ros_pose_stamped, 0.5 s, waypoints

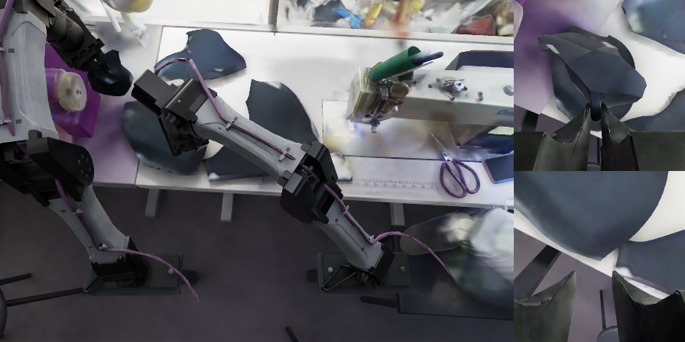R 280 153 111, 24 25 -94, 40 -90 -14, 35. L 425 324 239, 38 4 -92, 56 -80 20, 9. Camera -26 -10 818, 33 -1 -94, -1 -100 0
right_pose: {position: {x: 0.2802, y: 0.1531, z: 0.1115}, orientation: {x: -0.965, y: -0.195, z: -0.146, w: 0.100}}
right_gripper: {position: 0.0350}
left_pose: {position: {x: 0.4247, y: 0.3241, z: 0.2391}, orientation: {x: 0.930, y: 0.312, z: 0.193, w: 0.042}}
left_gripper: {position: 0.0089}

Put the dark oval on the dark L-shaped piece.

right_pose: {position: {x: 0.2777, y: 0.1602, z: 0.1139}, orientation: {x: -0.963, y: -0.199, z: -0.148, w: 0.108}}
right_gripper: {position: 0.0349}
left_pose: {position: {x: 0.4245, y: 0.3240, z: 0.2390}, orientation: {x: 0.929, y: 0.316, z: 0.189, w: 0.039}}
left_gripper: {position: 0.0000}
